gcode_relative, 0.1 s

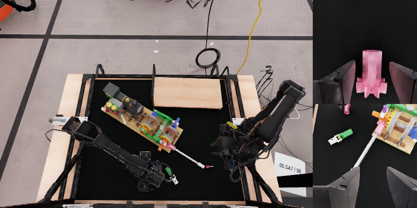R -135 -231 215, 1 65 -76, 100 -1 1, 31. L -217 69 19, 0 -7 -100, -100 2 0, 38. Camera -297 6 1043, 41 1 -91, 1 -100 -1

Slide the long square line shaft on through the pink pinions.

T1 G91 G1 X0.0 Y0.0 Z0.0 A0.0 B0.0 C0.0 S30.5
T2 G91 G1 X0.8 Y-0.2 Z-0.2 A0.0 B0.0 C0.0 S7.2
